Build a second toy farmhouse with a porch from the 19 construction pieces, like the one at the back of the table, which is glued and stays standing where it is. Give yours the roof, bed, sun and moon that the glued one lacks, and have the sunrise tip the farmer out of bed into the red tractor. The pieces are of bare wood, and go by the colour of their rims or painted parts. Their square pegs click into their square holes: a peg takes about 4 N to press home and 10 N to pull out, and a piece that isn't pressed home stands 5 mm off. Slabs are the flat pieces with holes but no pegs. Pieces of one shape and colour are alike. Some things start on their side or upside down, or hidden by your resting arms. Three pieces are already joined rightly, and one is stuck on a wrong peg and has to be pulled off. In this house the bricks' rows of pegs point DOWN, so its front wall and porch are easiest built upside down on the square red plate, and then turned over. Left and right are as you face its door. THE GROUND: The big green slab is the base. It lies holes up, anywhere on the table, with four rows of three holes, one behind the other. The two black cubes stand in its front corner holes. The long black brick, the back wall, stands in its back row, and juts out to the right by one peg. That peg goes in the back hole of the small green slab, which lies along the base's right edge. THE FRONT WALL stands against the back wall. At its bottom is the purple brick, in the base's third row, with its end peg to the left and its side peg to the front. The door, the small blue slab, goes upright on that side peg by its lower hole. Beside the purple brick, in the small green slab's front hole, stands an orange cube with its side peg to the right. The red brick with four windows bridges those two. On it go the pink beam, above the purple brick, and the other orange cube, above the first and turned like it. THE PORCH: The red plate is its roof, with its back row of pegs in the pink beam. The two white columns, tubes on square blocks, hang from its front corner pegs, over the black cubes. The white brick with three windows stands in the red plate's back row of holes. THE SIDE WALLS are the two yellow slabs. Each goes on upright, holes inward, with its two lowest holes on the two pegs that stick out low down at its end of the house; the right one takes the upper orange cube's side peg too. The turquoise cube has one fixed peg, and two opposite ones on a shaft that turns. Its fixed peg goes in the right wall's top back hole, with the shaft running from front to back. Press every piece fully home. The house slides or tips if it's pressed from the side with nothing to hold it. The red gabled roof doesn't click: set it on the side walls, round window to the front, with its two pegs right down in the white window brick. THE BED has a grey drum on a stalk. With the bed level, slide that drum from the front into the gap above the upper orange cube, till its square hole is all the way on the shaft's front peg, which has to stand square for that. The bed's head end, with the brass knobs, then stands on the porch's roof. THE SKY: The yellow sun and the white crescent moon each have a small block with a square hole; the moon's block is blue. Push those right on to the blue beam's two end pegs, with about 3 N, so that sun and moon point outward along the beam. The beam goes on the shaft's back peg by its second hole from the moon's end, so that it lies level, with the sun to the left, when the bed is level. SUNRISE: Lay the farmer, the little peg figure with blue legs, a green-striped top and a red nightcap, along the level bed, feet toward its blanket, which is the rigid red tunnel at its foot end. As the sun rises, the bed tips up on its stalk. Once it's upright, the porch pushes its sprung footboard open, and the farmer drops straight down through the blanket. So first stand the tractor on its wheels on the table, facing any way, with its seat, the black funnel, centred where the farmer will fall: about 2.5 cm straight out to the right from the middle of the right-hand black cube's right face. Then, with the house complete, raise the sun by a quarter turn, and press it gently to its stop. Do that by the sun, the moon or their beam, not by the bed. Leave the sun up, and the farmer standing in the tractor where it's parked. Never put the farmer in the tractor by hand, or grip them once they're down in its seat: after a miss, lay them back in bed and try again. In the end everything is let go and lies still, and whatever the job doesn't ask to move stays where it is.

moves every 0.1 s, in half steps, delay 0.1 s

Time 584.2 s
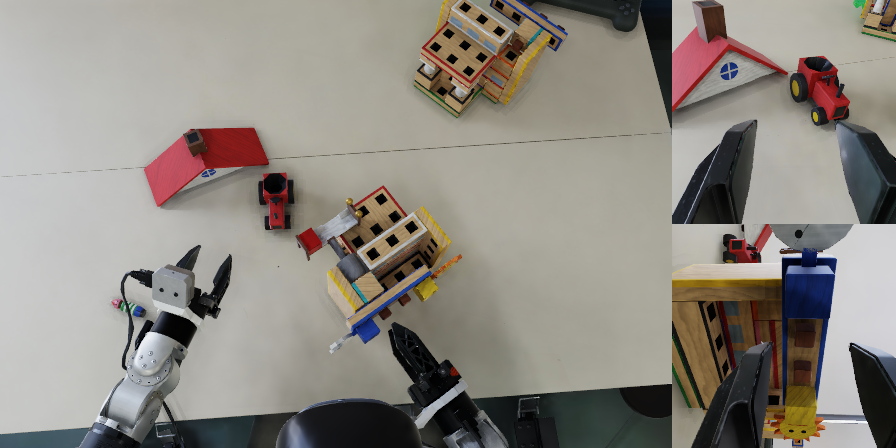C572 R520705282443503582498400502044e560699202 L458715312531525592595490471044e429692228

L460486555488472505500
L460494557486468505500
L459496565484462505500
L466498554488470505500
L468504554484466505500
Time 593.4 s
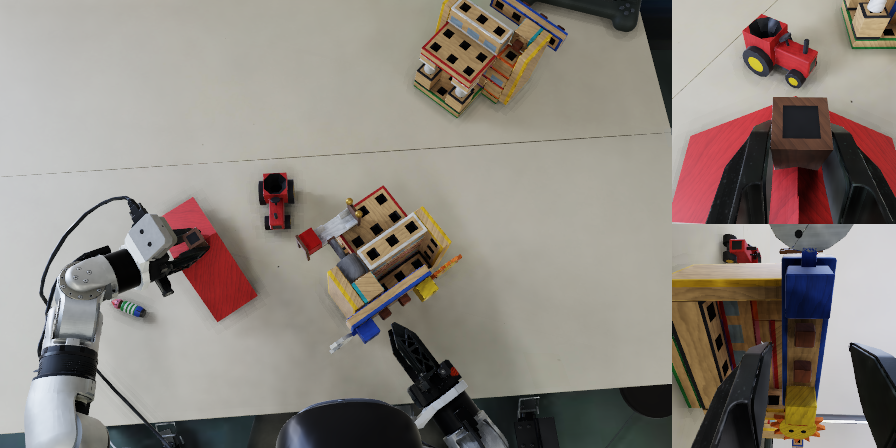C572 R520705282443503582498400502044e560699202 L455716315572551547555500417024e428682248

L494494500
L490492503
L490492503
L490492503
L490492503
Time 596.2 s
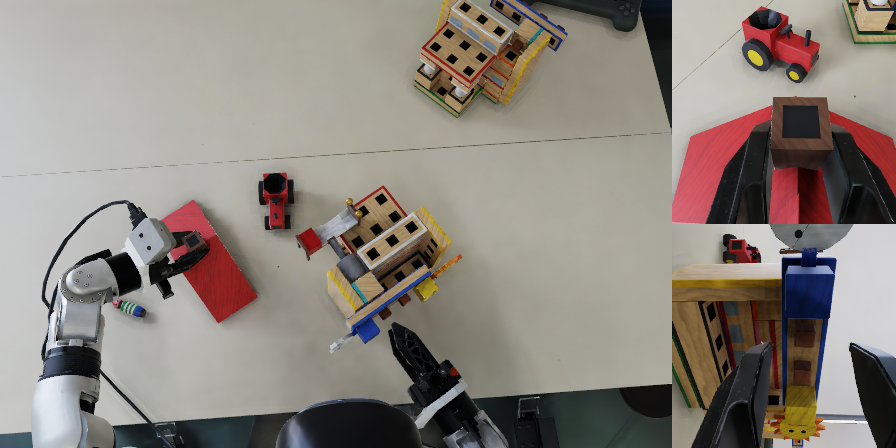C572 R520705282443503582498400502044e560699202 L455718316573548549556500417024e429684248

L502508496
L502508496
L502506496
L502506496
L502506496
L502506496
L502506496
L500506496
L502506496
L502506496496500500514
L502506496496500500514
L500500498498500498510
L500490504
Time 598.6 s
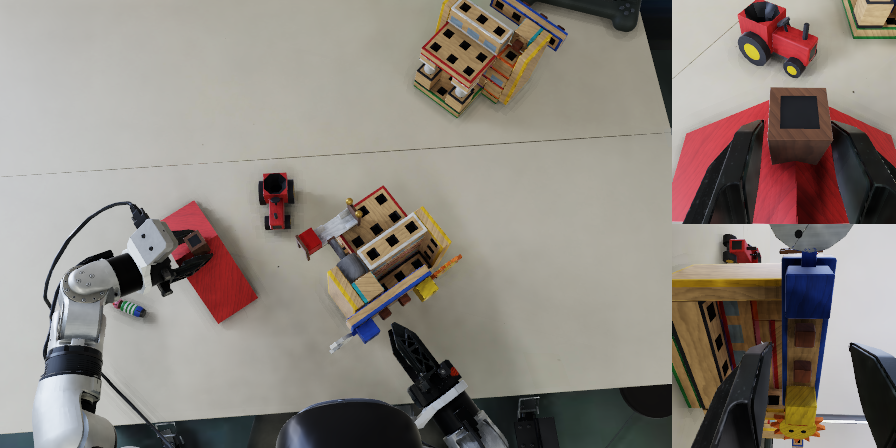C572 R520705282443503582498400502044e560699202 L454719315573549548556499417036e428684247

L462474473
L464472471
L476468466502490498500
L487468459504480498500
L504472470506470496507
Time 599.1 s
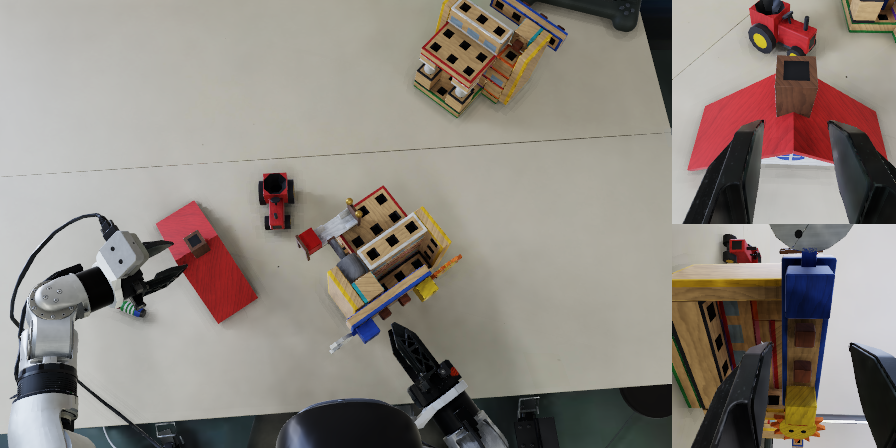C572 R520705282443503582498400502044e560699202 L445714307568551553562499421036e426678241

L519472491514466495507
L522480500514460495500
L520482499514458495500
L520484499512458495500
L520486501512458495500
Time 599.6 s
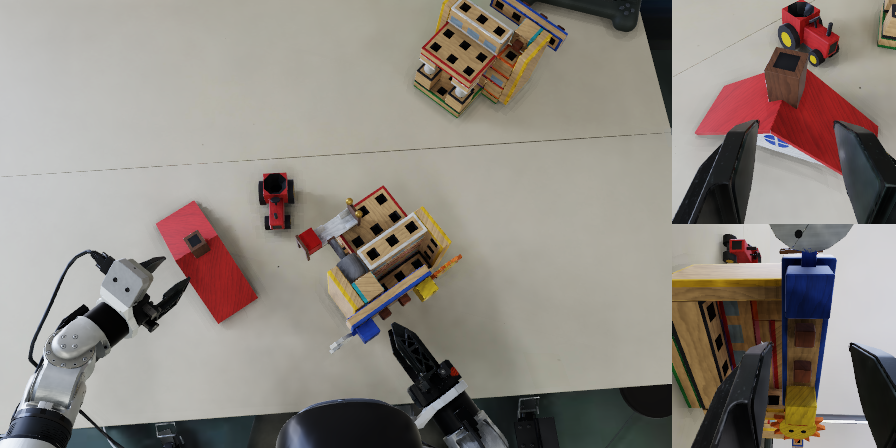C572 R520705282443503582498400502044e560699202 L447712304549546574583503444043e424669230

L520486499512458497500
L518492497510456497500
L520494495510458497500
L521498493508458497500
L519506489506458498500
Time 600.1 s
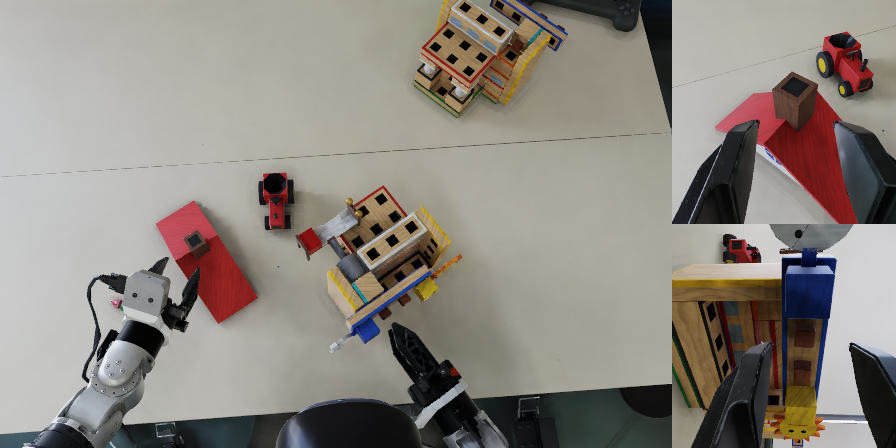C572 R520705282443503582498400502044e560699202 L450709306521536591597504476043e424669228

L519512485504460500500
L519514485502460502500
L519516483502460502500
L519514485502460502500
L517516485502462504500
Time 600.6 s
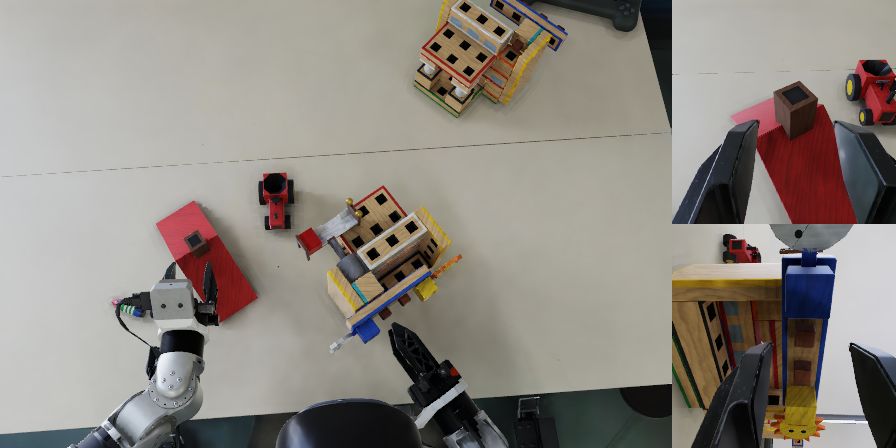C572 R520705282443503582498400502044e560699202 L453709305490531594599501511043e427685229

L515512489504460504500
L513510489504460504500
L515508491506460504500
L509510491504458506500
L504512498504468506500
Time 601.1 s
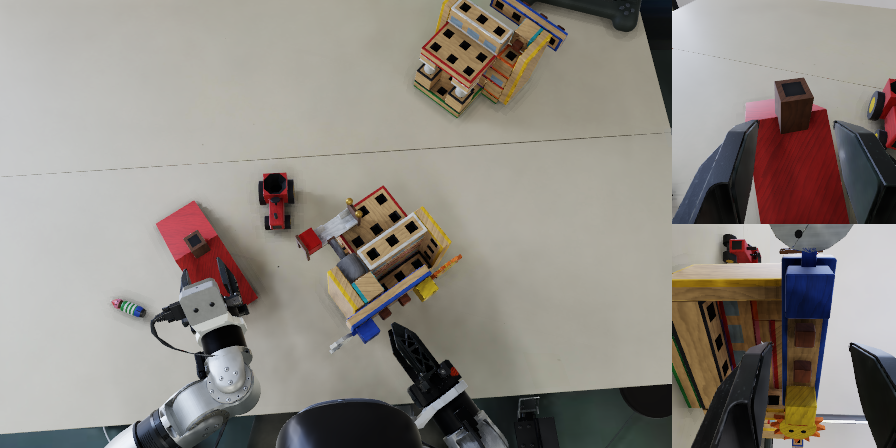C572 R520705282443503582498400502044e560699202 L456710305463528589592498539043e436701235

L502512502502478506500
L500510506502484506500e542534499
L503510508502488504500e548536496
L499504508502488504500
L496500504502494506500
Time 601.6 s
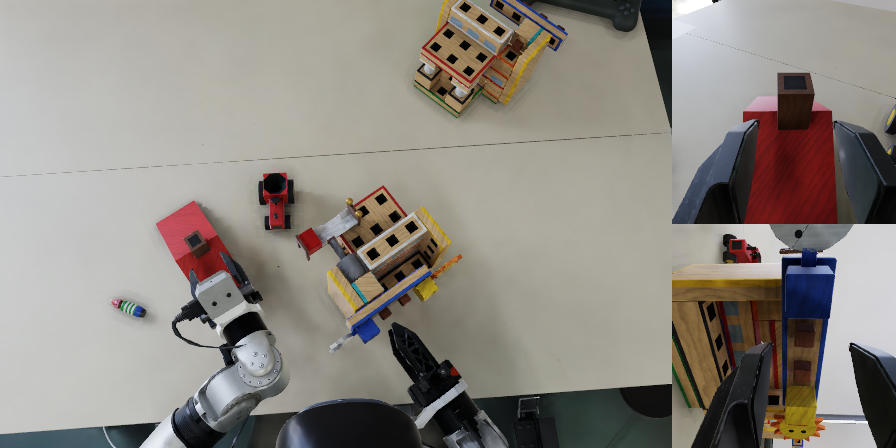C572 R520705282443503582498400502044e560699202 L457712307449527582584498554043e446709239

hold
L504500496
L504500494
L506500494
L508502495
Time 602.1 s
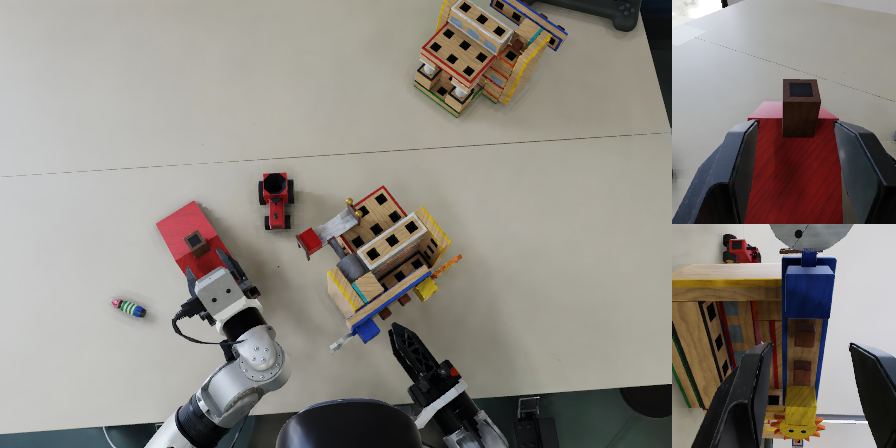C572 R520705282443503582498400502044e560699202 L456712307446525580583500556043e448710239

L506500496
L504500498
hold
hold
hold
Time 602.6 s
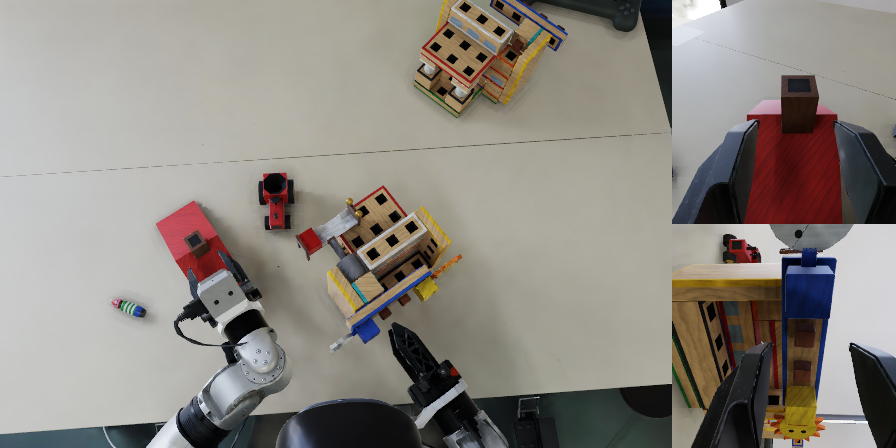C572 R520705282443503582498400502044e560699202 L456712307447525581584500555043e448710239

L495506516
L488510529498498498500
L486510527
L482510525e518510501
L482510523e518510497
L476506524
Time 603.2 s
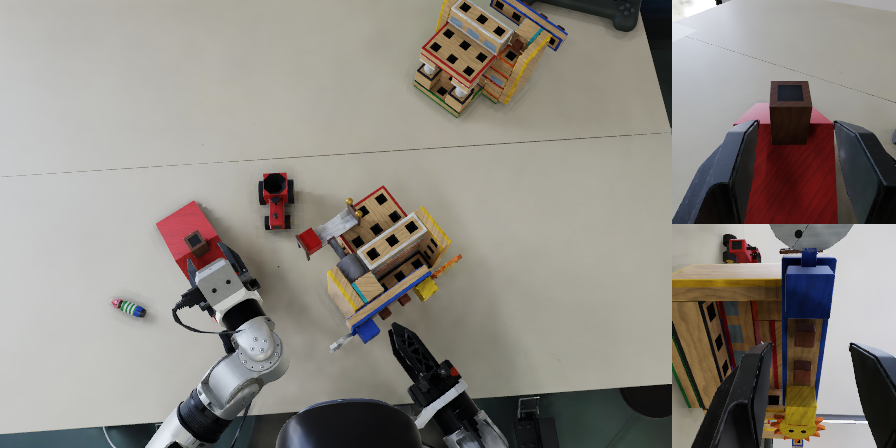C572 R520705282443503582498400502044e560699202 L456714312448527581584498554043e449711240

L476504520
L483504519
L485502517
L487500513
L487502513e508504501
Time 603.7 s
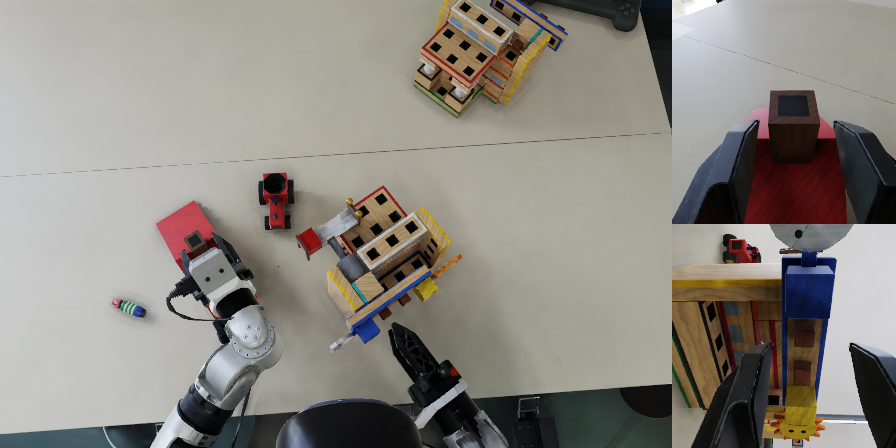C572 R520705282443503582498400502044e560699202 L453716315447527581584500555043e450711241

L487502515e508504503
L487500511
L488500505500498502467
L494498504502498500467
L494498504502498500479
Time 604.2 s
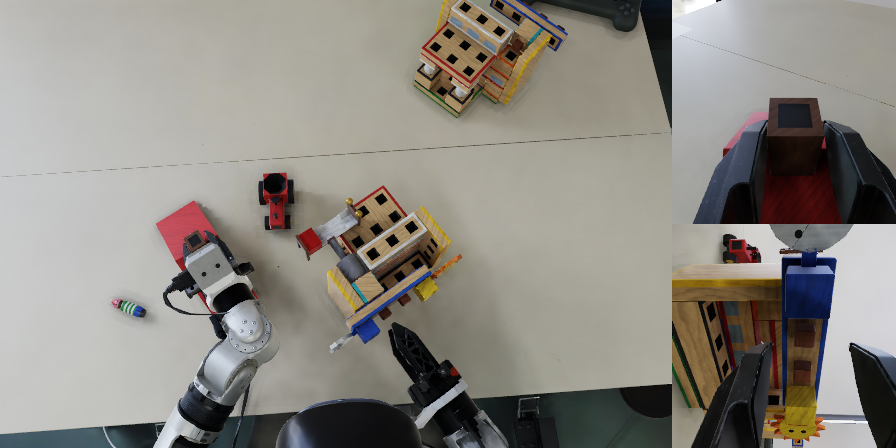C572 R520705282443503582498400502044e560699202 L452716316447527581584499555027e451712241

L494498504500498502487
L496498502500498500487
L496500502500500500487
hold
hold
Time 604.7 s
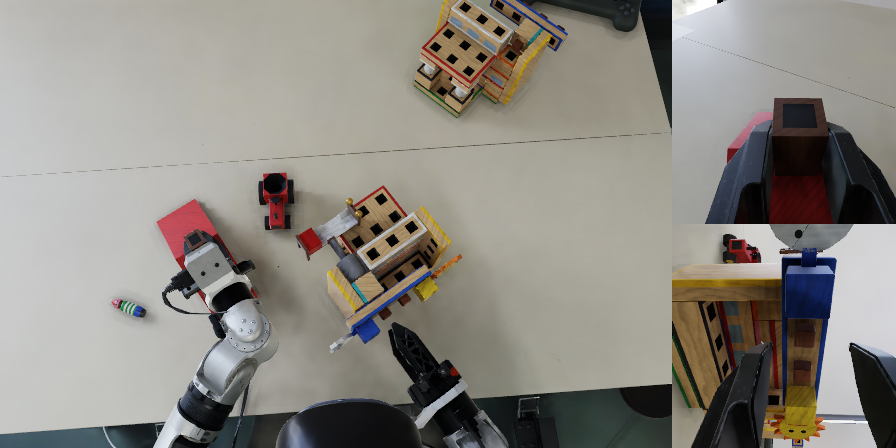C572 R520705282443503582498400502044e560698202 L451716317447526580583499555024e451712241

hold
hold
R530502500 L500480500
R560504500 L500460500
R572504501 L502450500
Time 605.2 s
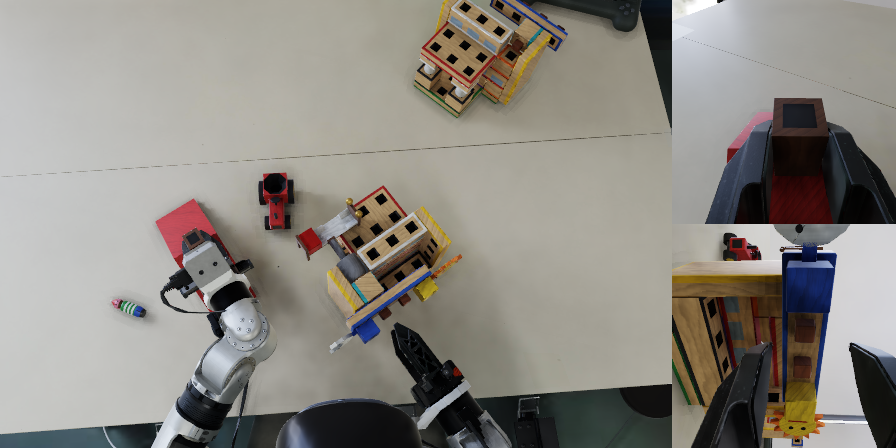C572 R522705282442503581498400502044e562697202 L451715317447527580583499555024e451711242

R573502513 L508436499506508504490
R574502526 L510424497507514511490
R578504534 L514414495511518513490e493490518
R579502542 L525420494511524511490e495492512
R581500546 L529428492511526511490
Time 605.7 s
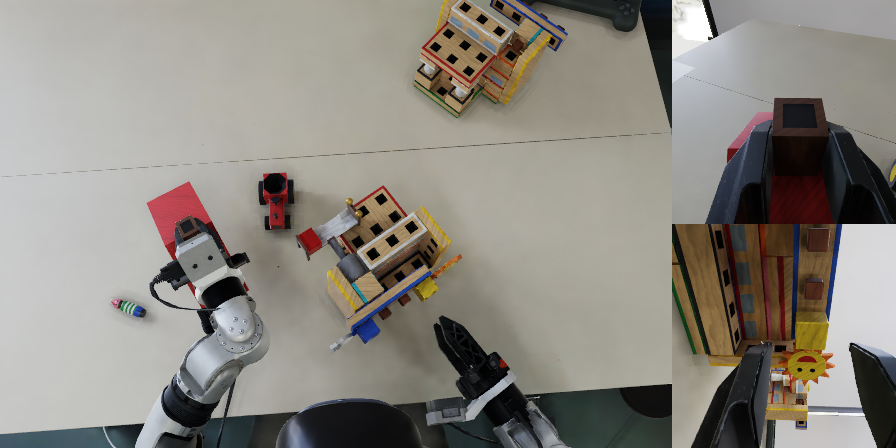C572 R539707286441503581498400503044e573692208 L452699317453519586588502548024e447708246

R577500546 L531436494511528511490
R577500548 L533442492511528509490
R579500550 L535448491511530509490
R575498550504506498500 L535452491509528509490
R577498550504506498500 L537454491509530511490
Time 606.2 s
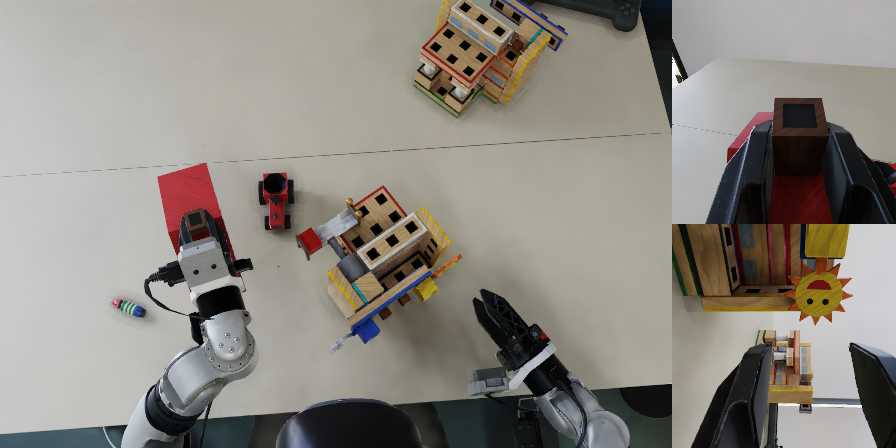C572 R553709295441504581498400503044e580691218 L459686315471509595596506529024e444705247

R578498552504506498500 L539456489507530511490
R575500548 L535462489507528511490
R552500530 L541460487507532513490
R529496512 L545456483507536517490
R514492505 L549454484505540518490
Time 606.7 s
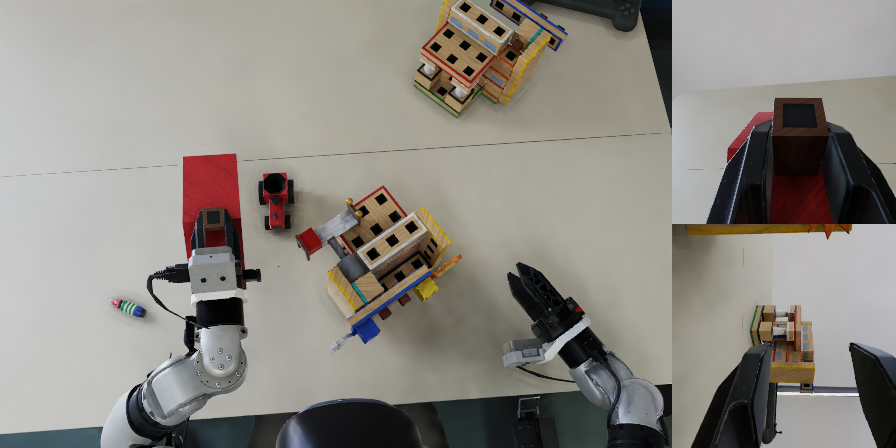C572 R563710302443504582498400503044e583690227 L466678313491503600599512509024e439701249

R512488507 L549458486501542518490
R512488507 L549464486499542518490
R511488509 L549468484497542516490
R510488507 L554474478495542514490
R506490506 L554476476495540512490
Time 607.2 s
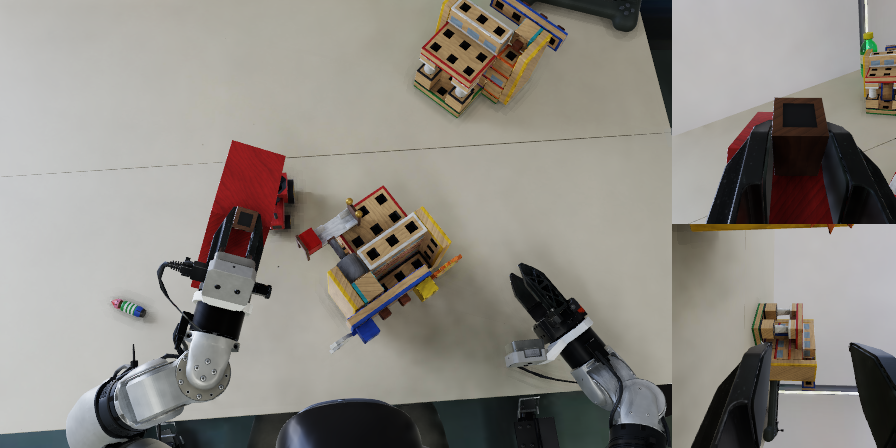C572 R564710303443504582498400503044e583690228 L478669309524502597594526476024e433691252

R504494504 L556484470491542509490
R502496502 L557490468489542507490e488464505
L553498468486540503490
L553500468484538499490
L550504472479538492490
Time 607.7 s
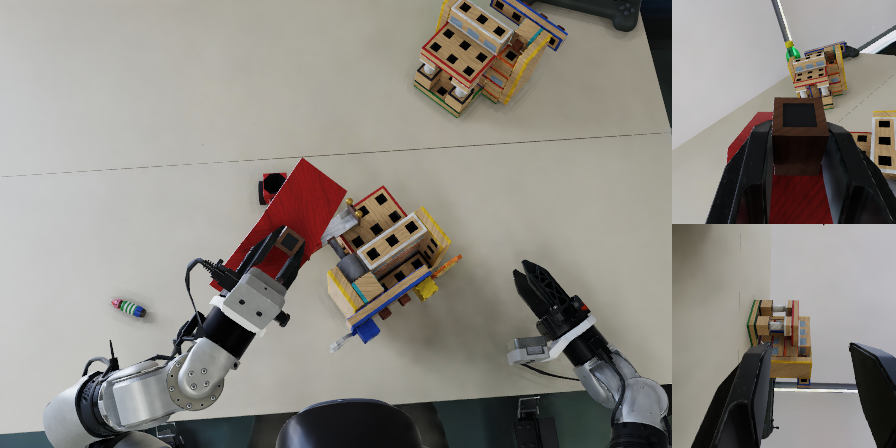C572 R565709303444503583497400502044e583690228 L492666301554509583578531446024e431683254

L546506477477536490490
L541510485471532486490
L539512489471528488490e505496510
L524512496477518490490e500492504
L518512503480510493490
